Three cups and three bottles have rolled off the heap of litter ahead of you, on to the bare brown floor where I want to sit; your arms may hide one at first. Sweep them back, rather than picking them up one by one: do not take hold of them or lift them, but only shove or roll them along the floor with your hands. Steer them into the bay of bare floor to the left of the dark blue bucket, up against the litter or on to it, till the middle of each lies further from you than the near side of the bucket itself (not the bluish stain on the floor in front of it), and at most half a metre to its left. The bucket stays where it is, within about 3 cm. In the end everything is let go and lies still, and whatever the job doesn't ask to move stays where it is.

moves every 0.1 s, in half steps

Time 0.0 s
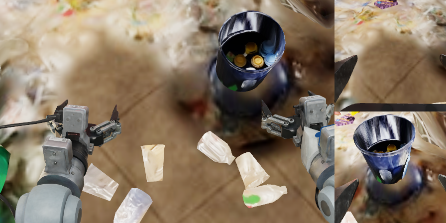C573 R566745330481558579598503521102e607686183 L461743324510556582599498489102e449689172

R500476498504500500500 L505510480492498500494
R500454496510502501500 L510520461484496499494
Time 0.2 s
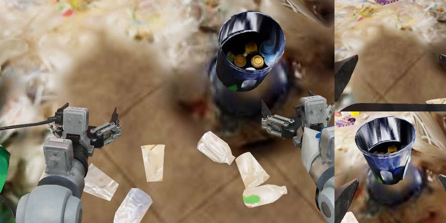C573 R566743329481558580598504521102e607686183 L461744322510558581599498490100e449689172

R502418496518504501500 L522532431476494501484e491482477
R500396494522504503500 L529542412468492500487e490480473
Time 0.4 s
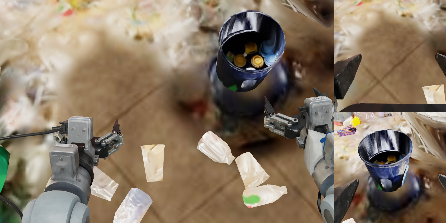C573 R566733329482551584598503519102e607683179 L463749313506568573600497494089e449687169

R498378494526504504500 L536548400464494500478
R500374492526506504500 L536546398462492498484
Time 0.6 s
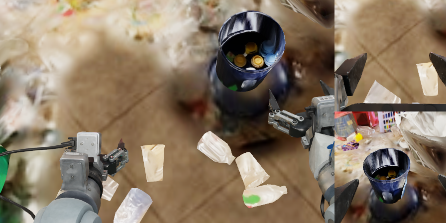C573 R566721328483543589598502518102e607680175 L467754303505577564600495498077e444685168

R499372490526506504500 L536548396462492500477e355470546
R499372490526506504500e506472468 L535552390460494504485e387480553
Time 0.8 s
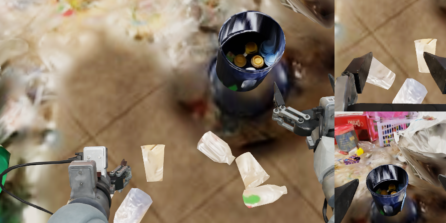C573 R566707327485534593599501516102e607678171 L469760291502586551600496503063e431682173

R499374490526504504500e506474472 L540550392460496502478
R497374490528504504500 L538548400462494500484
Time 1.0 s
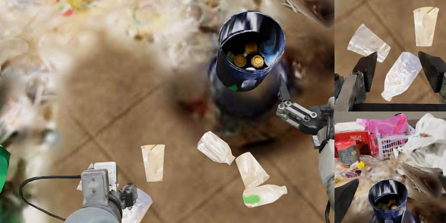C573 R566694327486524596599501514102e607675168 L473765279501592538600496507051e427682176

R501380490526504504500 L534548400464492500490
R501388490522504503500 L532552398462492500500e501514522
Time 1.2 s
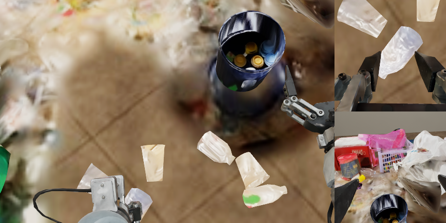C573 R566685326487518598599501513102e607674166 L476769271500596529599497510045e427683177

R502416494516504501500 L532550402462492500500e507516520
R500440496512502503500 L523546413466494502500
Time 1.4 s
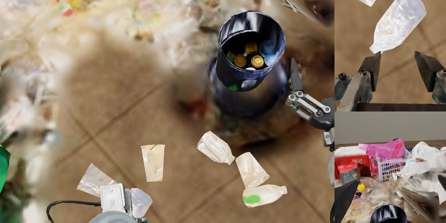C573 R566676325488511599599501512102e606673165 L479774260499599514599499513045e428685180

R500472498506502502500 L520536435476494501500
R502490498 L513526453484496501500e493506518
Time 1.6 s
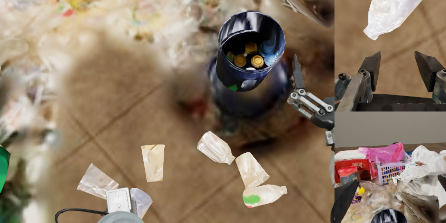C573 R566673325489509599599501511102e606673165 L482778252500600503599500516045e431686180

L506512474492498500500e479500521
L496504496
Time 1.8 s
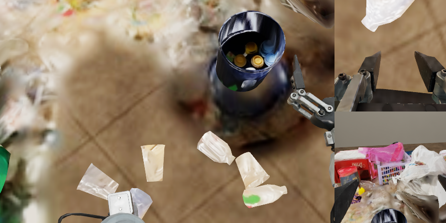C573 R566673325489509599599501511102e606673165 L482779250499600501599500516045e429686182

hold
hold
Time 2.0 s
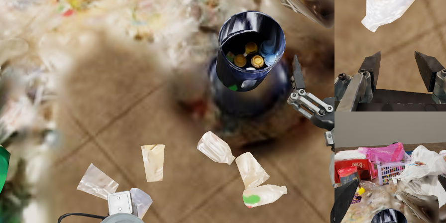C573 R566673325489509599599501511102e606673165 L482779250500600501599500516045e429686182

hold
L500536502498496500500
L502570502498494500500
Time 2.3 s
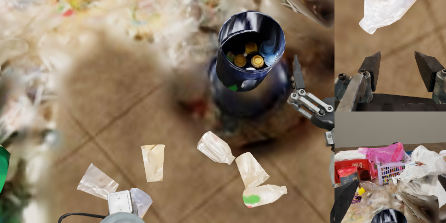C573 R566672325489509599599501511102e606673165 L483783251500600501598500518045e429687183

L498586498e488512541
L498588494e479510551
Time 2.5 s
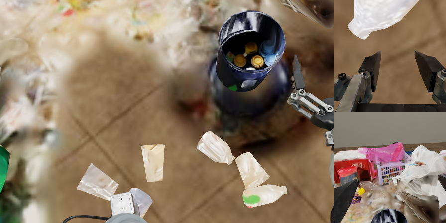C573 R566672325489509599599501511102e606673165 L484790250501600501598499520045e429688186

L485558517500504504500
L480526535500506504500
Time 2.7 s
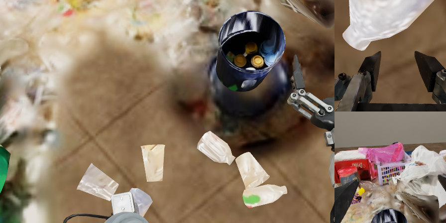C573 R566672325489509599599501511102e606673165 L482797253499600501598501518045e427689192

L476506573502510500500e471506576
L470502594502514500500e462502596
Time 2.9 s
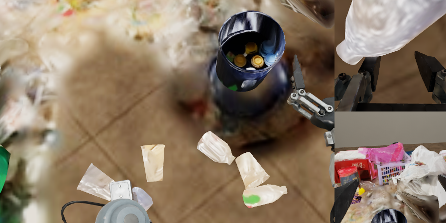C573 R566672325489509599599501511102e606673165 L480797260500600501599500514045e425690199

L459500618508516504500
L473500617508516500500
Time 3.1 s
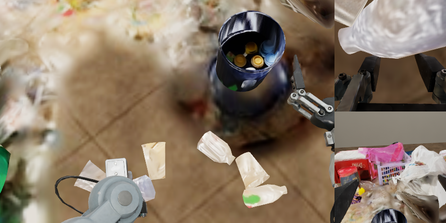C573 R566672325489509599599501511102e606673165 L477797270499600503600500509045e423690206

L475502617508516500500e483496591
L475502621510516503500e482490599
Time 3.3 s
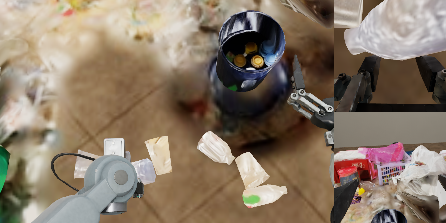C573 R566672325489509599599501511102e606673165 L475797285500600507600500502045e421690217

L479502619510516503500
L485500619510516503500
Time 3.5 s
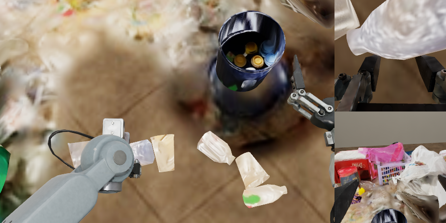C573 R566672325489509599599501511102e606673165 L473797297501599511600500496045e420688227

L489500620508514502500e493472614
L493500622508514502500e499468614
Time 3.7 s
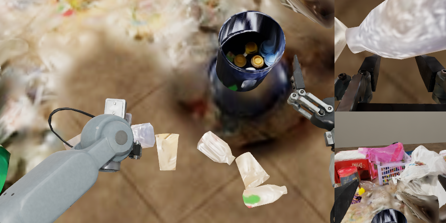C573 R566672325489509599599501511102e606673165 L473797309502599513600500491045e420686238

L493502624510512503500
L499502622512510503500
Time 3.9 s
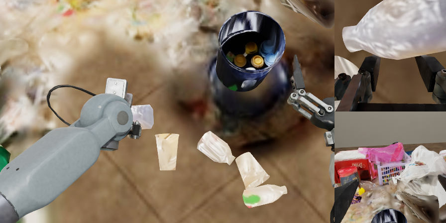C573 R566672325489509599599501511102e606673165 L474797323502598518599500487045e422684247

L505502619512508503500
L507502619514506503500e535476580
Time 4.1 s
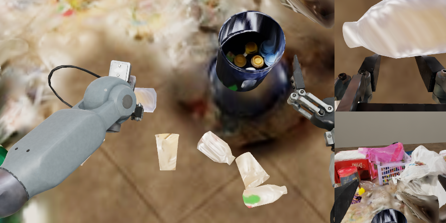C573 R566672325489509599599501511102e606673165 L475797335503597523599501484045e426683255

L509502619516504503500e541474583
L507500619516502505500
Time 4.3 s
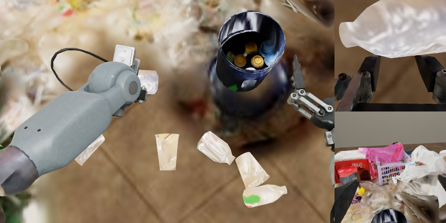C573 R566672325489509599599501511102e606673165 L477797348502596528598503483045e431680263

L509502611516496503500
L510502605516492501500
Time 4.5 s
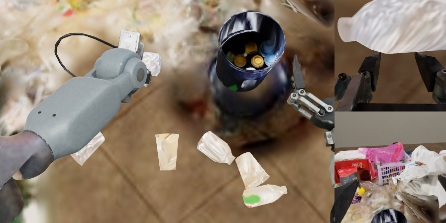C573 R566672325489509599599501511102e606673164 L480797359502594534599504484045e437679268

L502500574512492503500
L497494552510494503500
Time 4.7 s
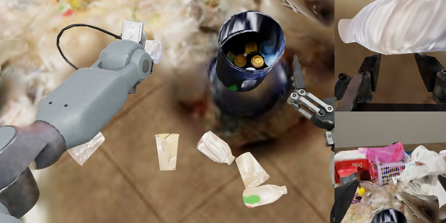C573 R566672325489509599599501511102e606673164 L480796366501592538599505487045e442679271

L497498524506496502500e511488517
L498500508e501490512
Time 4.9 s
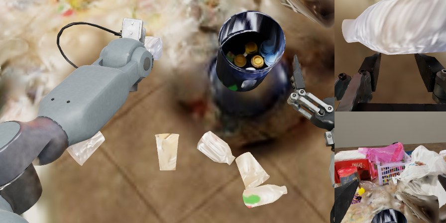C573 R566672325489509599599501511102e606673164 L480796368500592540599505489045e443678273

hold
hold
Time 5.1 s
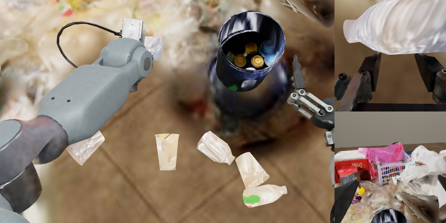C573 R566672325489509599599501511102e606673164 L480796368500592540599505488045e443678273

hold
hold
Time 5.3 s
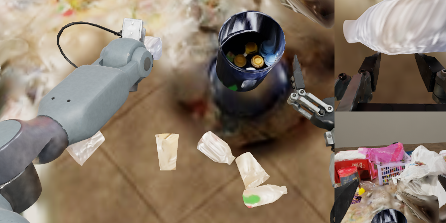C573 R566672325489509599599501511102e606673164 L480796368500592540599506488045e443678273

L501482480496502500500
L500464460490502499500
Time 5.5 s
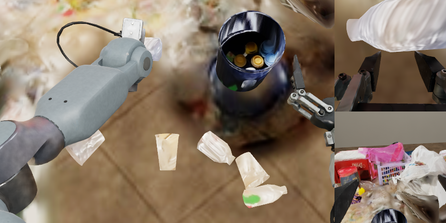C573 R566672325489509599599501511102e606673164 L479794365499593538599506488045e440677272

L518434437486496497500
L541412422486492495500
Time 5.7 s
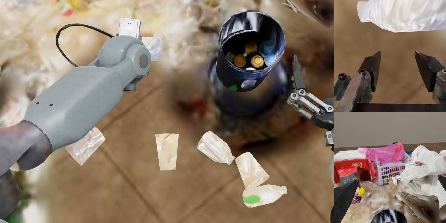C573 R566672325489509599599501511102e606673164 L478787358497595532599506491045e434677269

L573426410488488491500e463498480
L586452399488482491500e485504485
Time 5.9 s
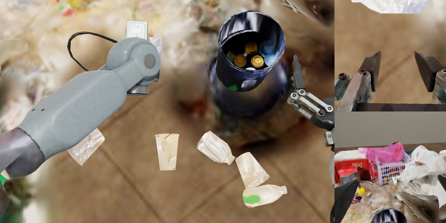C573 R566672325489509599599501511102e606673164 L485780348497596528600503498045e431677267

L591480391486484495500
L597494392486482493500
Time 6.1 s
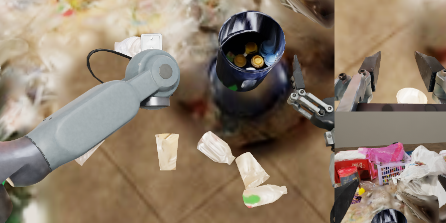C573 R566672325489509599599501511102e606673164 L494779337496597523600502505045e433680265

L604498394486482491500
L602498398488482491500
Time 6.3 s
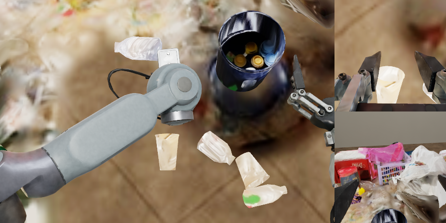C573 R566672325489509599599501511102e606673164 L501779329497598519599501510045e436683263

L602498400490482493500
L604500398490482495500e551528485
